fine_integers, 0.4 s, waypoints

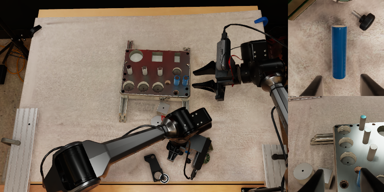R 338 -105 201, 10 88 -46, 99 -11 0, 35. L 174 -51 59, 0 0 -100, -91 42 -1, 35. Camera -22 7 992, 36 6 -93, 1 -100 -6
33809,-10545,20066,-16528,-14776,-10076,3525,17372,-5087,5943,-16904,26464,-92,3456

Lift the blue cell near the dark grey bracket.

33813,-10539,20042,-16528,-14786,-10060,3620,17531,-5135,1420,-16554,26686,-104,3546
